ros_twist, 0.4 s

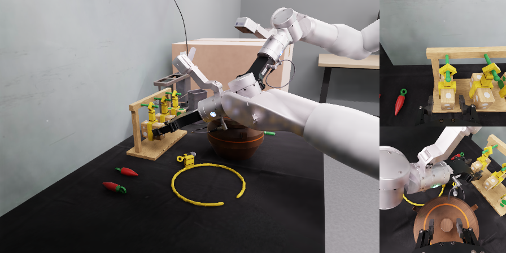R 472 -7 164, 34 63 -70, 88 -47 0, 43. L 651 110 89, 90 4 -44, 4 -100 1, 50. Camera 275 695 364, 42 -83 -37, -90 -44 -2

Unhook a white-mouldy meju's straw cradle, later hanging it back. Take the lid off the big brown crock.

right_twist: {linear: {x: 0.006, y: 0.005, z: -0.024}, angular: {x: -0.01, y: 0.00, z: 0.00}}
right_gripper: {position: 0.042}
left_twist: {linear: {x: 0.028, y: -0.001, z: -0.004}, angular: {x: 0.00, y: 0.00, z: 0.00}}
left_gripper: {position: 0.049}
